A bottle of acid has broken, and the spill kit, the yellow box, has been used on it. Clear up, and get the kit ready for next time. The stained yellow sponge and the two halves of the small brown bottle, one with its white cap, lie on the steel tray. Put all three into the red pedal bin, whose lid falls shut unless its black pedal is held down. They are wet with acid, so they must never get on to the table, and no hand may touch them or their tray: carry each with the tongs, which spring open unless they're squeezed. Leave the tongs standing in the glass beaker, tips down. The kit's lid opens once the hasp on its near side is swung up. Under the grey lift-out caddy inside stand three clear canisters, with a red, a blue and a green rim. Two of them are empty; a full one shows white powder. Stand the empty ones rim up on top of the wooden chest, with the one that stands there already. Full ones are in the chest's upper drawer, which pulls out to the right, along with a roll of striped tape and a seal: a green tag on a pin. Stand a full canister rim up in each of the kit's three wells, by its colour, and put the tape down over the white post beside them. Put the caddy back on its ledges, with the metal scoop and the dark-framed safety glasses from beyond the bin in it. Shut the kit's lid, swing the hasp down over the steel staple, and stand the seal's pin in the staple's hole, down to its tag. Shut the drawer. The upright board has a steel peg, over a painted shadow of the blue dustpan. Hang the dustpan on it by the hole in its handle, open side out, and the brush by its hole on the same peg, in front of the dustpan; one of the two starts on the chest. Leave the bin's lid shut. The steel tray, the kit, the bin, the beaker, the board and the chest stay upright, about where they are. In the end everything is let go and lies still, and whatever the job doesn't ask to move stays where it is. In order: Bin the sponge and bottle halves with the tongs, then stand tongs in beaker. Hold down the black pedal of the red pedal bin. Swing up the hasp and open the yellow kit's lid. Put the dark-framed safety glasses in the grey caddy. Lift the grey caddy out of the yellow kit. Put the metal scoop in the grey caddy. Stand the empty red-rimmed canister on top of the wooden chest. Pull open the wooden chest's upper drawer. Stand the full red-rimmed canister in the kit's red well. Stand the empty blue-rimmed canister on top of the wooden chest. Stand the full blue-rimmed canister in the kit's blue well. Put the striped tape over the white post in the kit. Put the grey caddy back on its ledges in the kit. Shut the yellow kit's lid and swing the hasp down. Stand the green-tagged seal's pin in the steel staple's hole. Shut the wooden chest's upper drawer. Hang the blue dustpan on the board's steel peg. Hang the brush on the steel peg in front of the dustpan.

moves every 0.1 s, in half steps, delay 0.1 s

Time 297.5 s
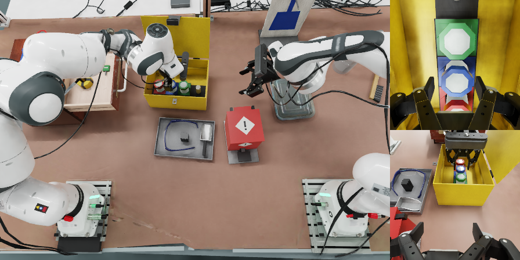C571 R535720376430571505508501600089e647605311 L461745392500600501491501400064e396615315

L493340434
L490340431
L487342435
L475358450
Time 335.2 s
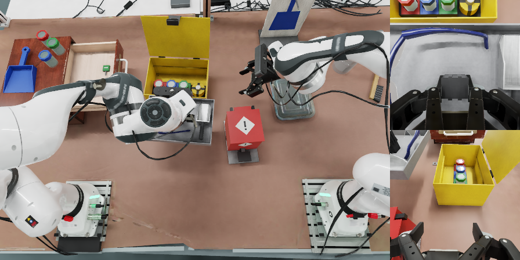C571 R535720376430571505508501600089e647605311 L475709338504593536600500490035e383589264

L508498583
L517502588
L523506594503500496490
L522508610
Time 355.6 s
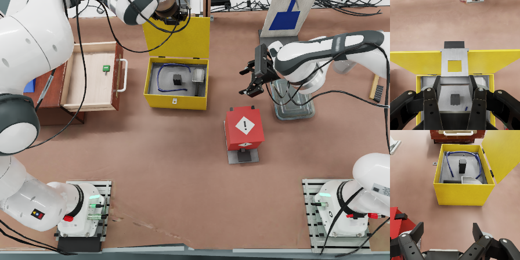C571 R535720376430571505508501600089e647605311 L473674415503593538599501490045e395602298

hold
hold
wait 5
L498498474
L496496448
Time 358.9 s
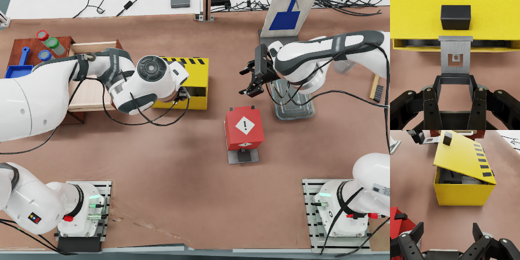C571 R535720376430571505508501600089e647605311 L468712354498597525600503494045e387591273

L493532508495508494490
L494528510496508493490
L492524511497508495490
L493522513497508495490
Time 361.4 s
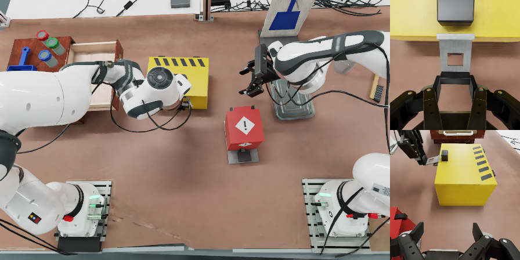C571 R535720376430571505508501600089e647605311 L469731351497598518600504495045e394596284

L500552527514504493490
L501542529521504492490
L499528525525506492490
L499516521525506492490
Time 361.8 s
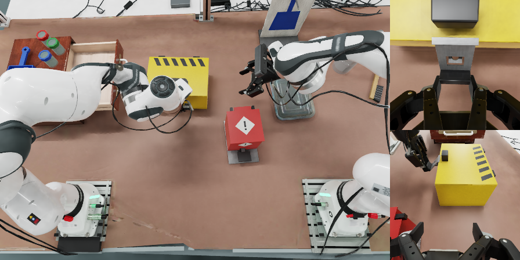C571 R535720376430571505508501600089e647605311 L469738354497597525600504496045e397598288

L499508516525508492490
L497504513525508492490
L499502512523508493490
L498500510521508492490
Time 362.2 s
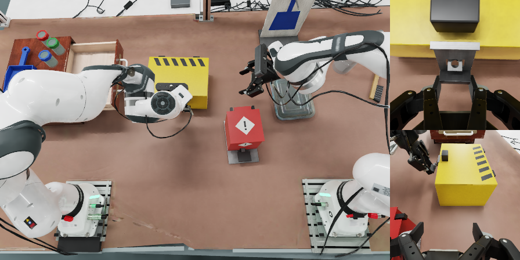C571 R535720376430571505508501600089e647605311 L469742358498591541600503497045e401600288

L498500510519508493490
L498500510519508493490
L498500514524508495490
L499502516529506495490
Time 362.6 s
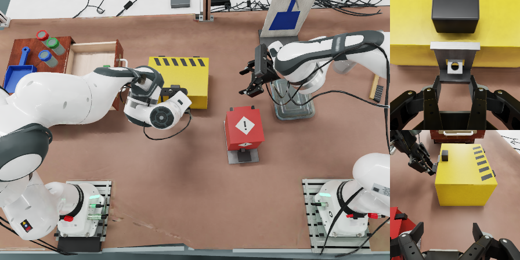C571 R535720376430571505508501600089e647605311 L469743360501585552600501496045e404601288

L497500513521506498490
L497498513520504499490
L498498510520504499490
L497498513521504501490
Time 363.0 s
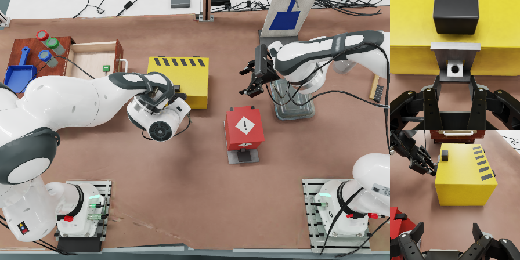C571 R535720376430571505508501600089e647605311 L469744362503577563600500495045e407602287

L498498510520504499490
L497498508516504501490
L496498506513504500490
L497498504510504502490
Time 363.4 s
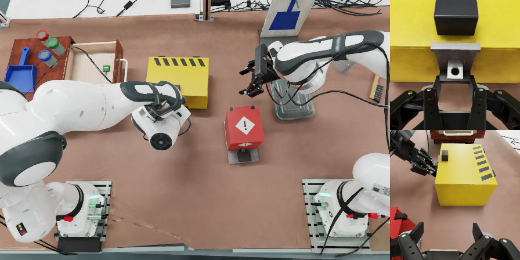C571 R535720376430571505508501600089e647605311 L470744364503571571600500495045e409603286

L497498504507504501490
L496498502505504502490
L496498502505504502490
L495498503504504503490
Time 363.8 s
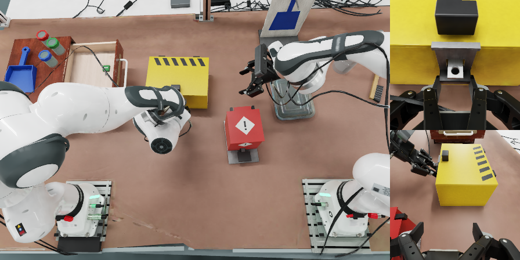C571 R535720376430571505508501600089e647605311 L470744364504567574600499495045e410604286

L494498501
L494498501
L494498501
L494498501
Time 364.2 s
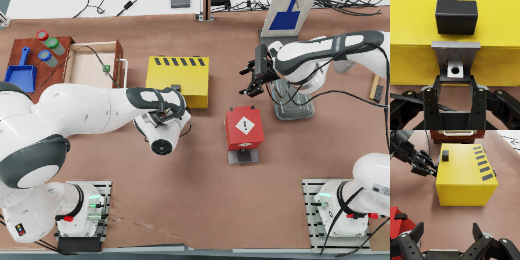C571 R535720376430571505508501600089e647605311 L470744364504566575600499495045e411604286

L494498501
L494498501
L494498501
L494498501
L494498501
L494498501
L494498501
L494498501499504503526
L494498501499504503526
L494498501499504503526
L492502497497504504518
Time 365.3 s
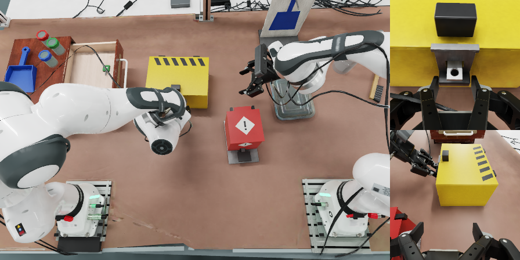C571 R535720376430571505508501600089e647605311 L471743366505565576600499495065e411604286

L485510488496504504500
L485512483496504504500
L485510483496502504500
L486508485495502503500
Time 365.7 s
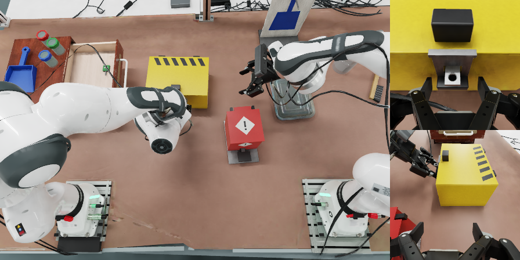C571 R535720376430571505508501600089e647605311 L471743366505565576600499494070e411604286

L492502488
L494498492
L496494497
L497492499
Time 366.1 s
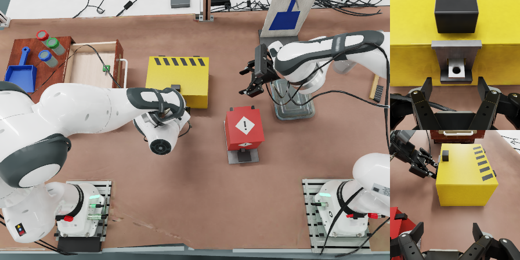C571 R535720376430571505508501600089e647605311 L469745365505567574600501493070e411604286

L499492498
L501492497
L502472477
L501456457
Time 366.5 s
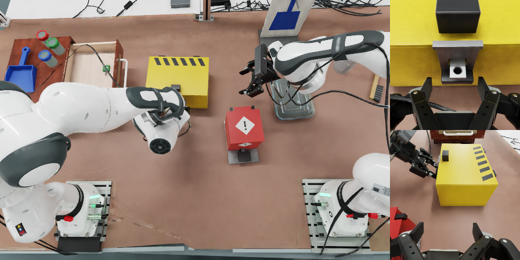C571 R535720376430571505508501600089e647605311 L470745364505567574600500493070e409603285

L496426444498496501500
L492402439497494504500
L485372465492488506475
L480352492489484510475
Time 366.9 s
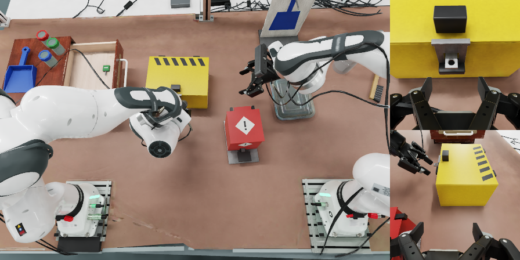C571 R535720376430571505508501600089e647605311 L471734357503570571600501494068e402598280

L474342515483480511477
L470342529479480513494
L452358542474482511500
L440372555470486511500
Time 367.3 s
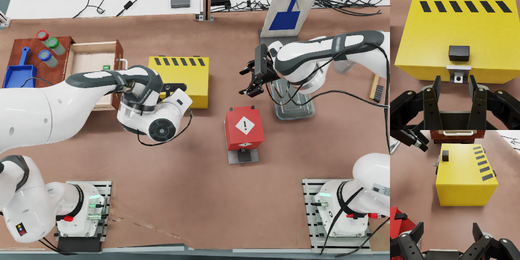C571 R535720376430571505508501600089e647605311 L468713359494576564600506501045e389592273

L431410559471492508500
L428444561471496505500
L428470557472498503500
L448488540479498502500
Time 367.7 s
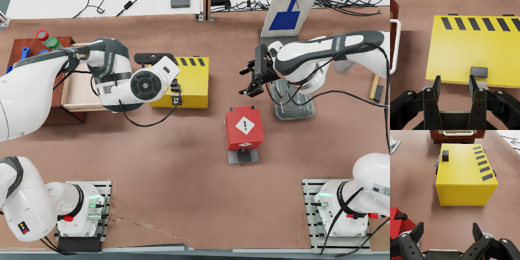C571 R535720376430571505508501600089e647605311 L457698368490585552600510503045e379589269

L450494539480500501500
L447498538480502501500
L439498544478504500500
L450496539481502498500
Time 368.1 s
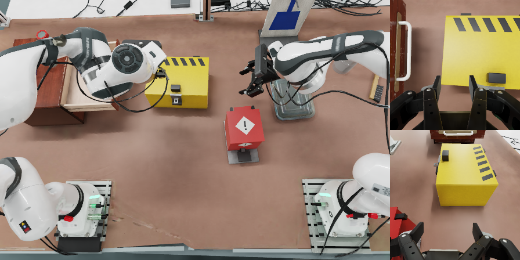C571 R535720376430571505508501600089e647605311 L446697375491590542599510499045e376589269

L447494542481502498500
L446494543480504497500
L438494549477506498500
L449496541481502498500
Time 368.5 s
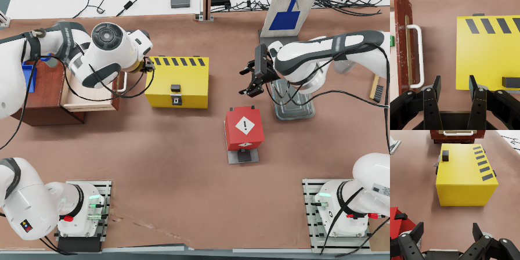C571 R535720376430571505508501600089e647605311 L436697381494594534600508494045e374589270

L447496545480502501500
L447500545478502500500
L441502552475504499500
L454506550479502502500
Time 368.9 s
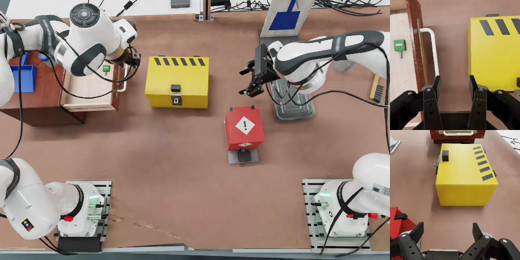C571 R535720376430571505508501600089e647605311 L425695386497597525599505491045e373589272

L452510556479500502500
L450516557477500503500
L442518563474500502500
L455516557477498503500
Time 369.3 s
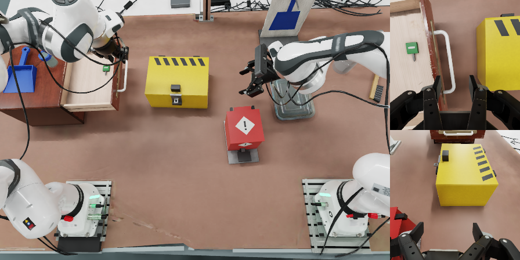C571 R535720376430571505508501600089e647605311 L415695391499599516599503488045e374590276

L451520558476492501500
L451524558473488500500
L441528561470486499500
L455524557476490501500
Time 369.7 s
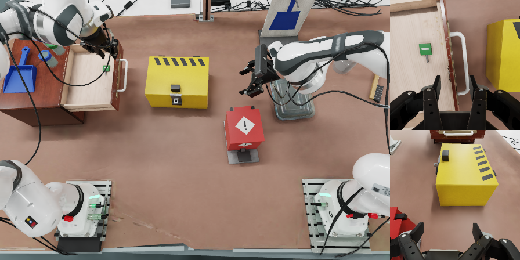C571 R535720376430571505508501600089e647605311 L404696396501600505600500492045e378592283

L453530557476484501500
L456536554473478500500
L463534546475480499500
L461536547475480499500
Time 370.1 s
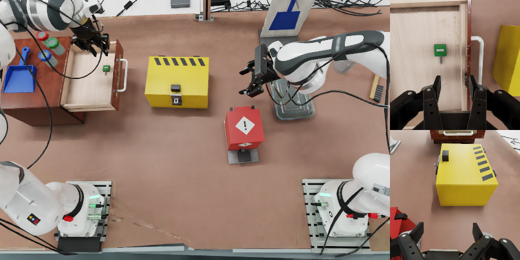C571 R535720376430571505508501600089e647605311 L395699401503600495600497501045e381595292

L466534544478480500500
L480528537482484500500
L486526534482486500500
L491524531484488499500
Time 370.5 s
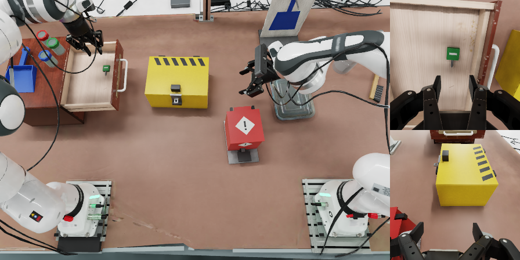C571 R535720376430571505508501600089e647605311 L389702405505599488599496510045e383599299

L494522528487490500500
L494522528487490502500
L497522524487490502500
L500520522489492501500
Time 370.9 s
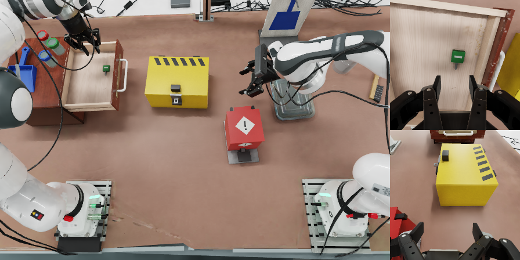C571 R535720376430571505508501600089e647605311 L385703407506598483599496515045e384602304

L500520522489492501500
L499520521489492501500
L501518520489492501500
L501518520489492501500
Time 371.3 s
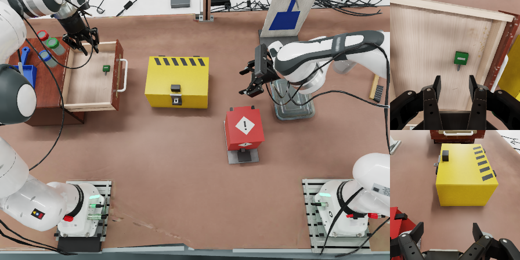C571 R535720376430571505508501600089e647605311 L383704408508598481598496518045e384604306

L507518519490494503500
L511516517492494502500
L514516515492496502500
L513516513495496503500
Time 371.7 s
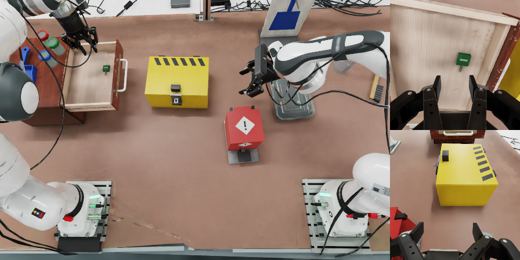C571 R535720376430571505508501600089e647605311 L382705408508598480598496519045e384605308

L513514513495496503500
L513514513495496503500
L511514512495496503500
L508512512
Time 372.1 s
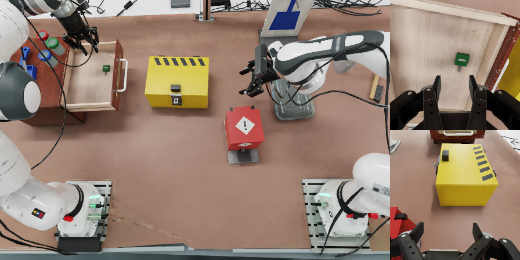C571 R535720376430571505508501600089e647605311 L383705409509597478598496520045e385606310

L505508509
L503502505
L502496499
L500494496
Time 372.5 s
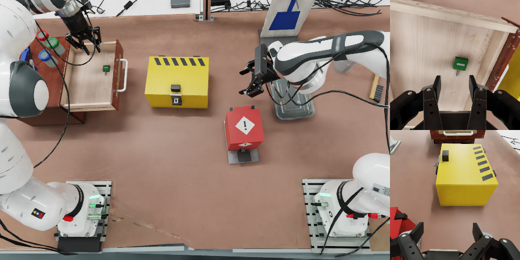C571 R535720376430571505508501600089e647605311 L384707411507597477598498521045e386609312

L499494494
L499496494
L501496493
L502496495
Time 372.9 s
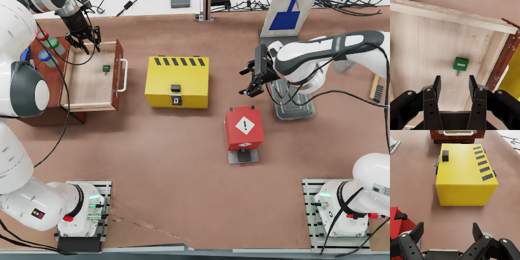C571 R535720376430571505508501600089e647605311 L384707411507597477598498521045e386609312

L504496494
L504496494
L502496495
L502498495
L502500495
L502502495
L502502495
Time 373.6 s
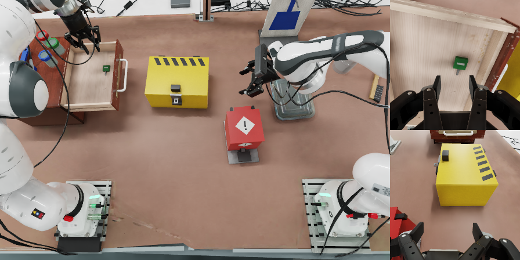C571 R535720376430571505508501600089e647605311 L384706410507597477598498521045e386608312

L503502496
hold
hold
hold
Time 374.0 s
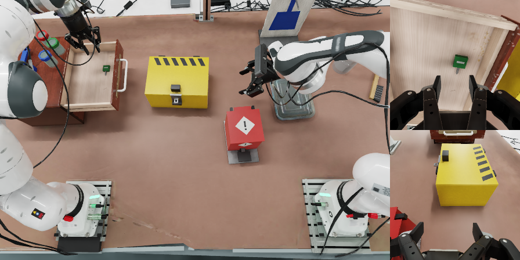C571 R535720376430571505508501600089e647605311 L384706410508597477598497521045e386608311

hold
L497502504
L504506498492502497500
L510512493484502495500
L518518487474504493500
L520524490466506490500
L516532501467508492500
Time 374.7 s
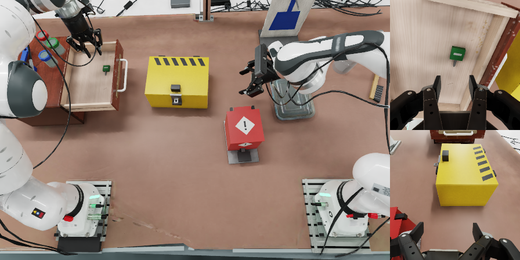C571 R535720376430571505508501600089e647605311 L387706405511595470598496521045e386609313

L512538510470508493500
L508552516475508495500
L504558516479508495500
L500562518487508497500
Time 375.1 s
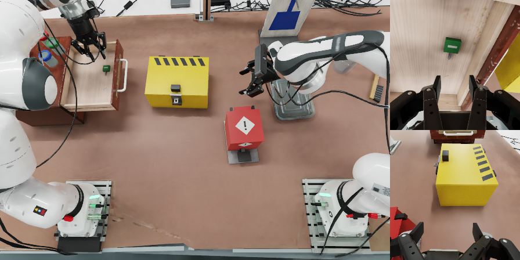C571 R535720376430571505508501600089e647605311 L390711403514588456598494521045e386617320

L497564517492506497500
L496562515495506498500
L495558516497506499500
L494548519
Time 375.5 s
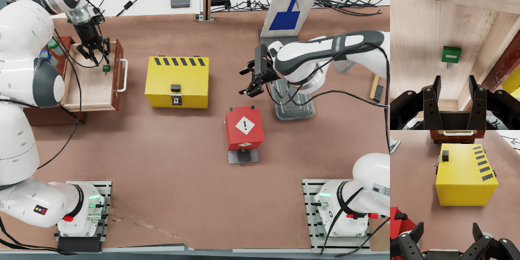C571 R535720376430571505508501600089e647605311 L391719402514587452598495519045e386621324

L493544521
L494542519
L494540519
L493538517
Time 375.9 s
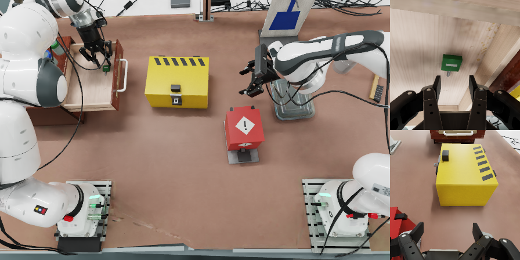C571 R535720376430571505508501600089e647605311 L391723403513587452598495519045e387623325

L493538513
L493536513
L493534508
L492534506
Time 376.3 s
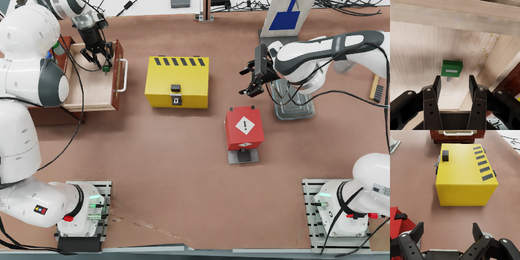C571 R535720376430571505508501600089e647605311 L391725403513587452598496519045e387624326

L492530506
L493526508
L493524508
L494522510
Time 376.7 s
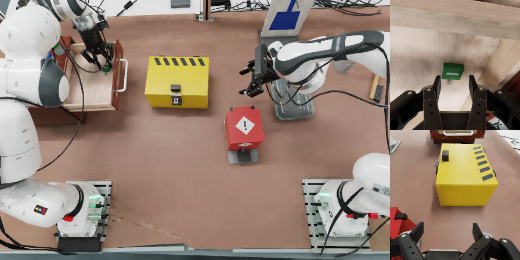C571 R535720376430571505508501600089e647605311 L390726403513587452598496519045e387624326

L496522509
L496522509
L495520507
L495514507
L497506508500500500460
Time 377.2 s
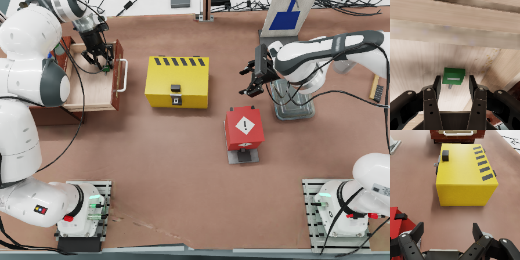C571 R535720376430571505508501600089e647605311 L390728403514587452598494518045e387625326

L499502507500500500460
L499502507500500500460
L502504504500500500468
L502504504500500500468
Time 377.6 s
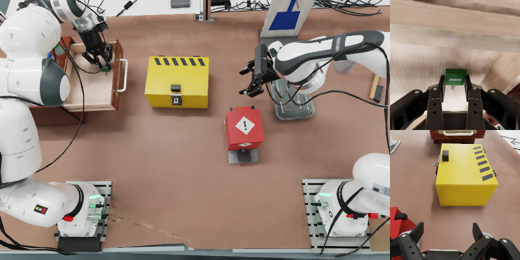C571 R535720376430571505508501600089e647605311 L390728403514587452598494518032e387625327

L502504504500500500468
L502504504
L502504504
L502504504
L502504504
L502504504
L502504504
L502504504
L502504504
L502504504
L502504504
L502504504
L502504504
L502478504
L502452504
L504412503
L503378496498500501470
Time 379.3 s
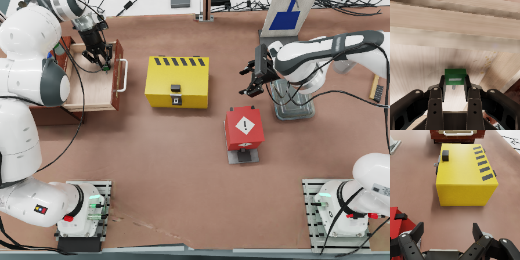C571 R535720376430571505508501600089e647605311 L390726405514587453598493517030e386624326

L515370490505498506470
L527376482512498510470
L547406469522498518490
L567436455530498523490
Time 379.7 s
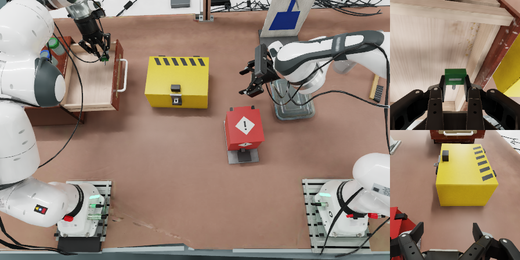C571 R535720376430571505508501600089e647605311 L394713407514589457598492517030e386621323

L555464450523498520490
L559478439525498519490
L554486439530496520490
L542488445528496520490
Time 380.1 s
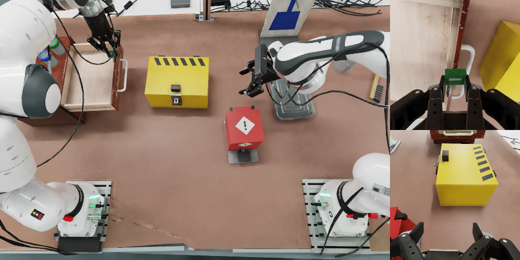C571 R535720376430571505508501600089e647605311 L407709407505596472599499516030e392610312

L553484440530496519490
L559482439534498519490
L547482447530498516490
L554482439532498515490
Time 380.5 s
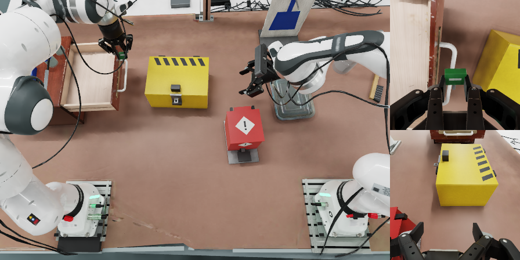C571 R535720376430571505508501600089e647605311 L417709404498599486599505517030e394604303

L558482437537500515490
L544484442533500512490
L553482433536502509490
L556482429538504508490
